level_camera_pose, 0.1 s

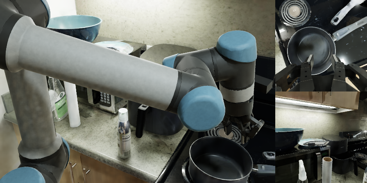R 272 438 557, 24 95 20, 64 0 -77, 40. Camera 648, 0 48 88, 100 0 0
R568610389524595520564500423040

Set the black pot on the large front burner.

done
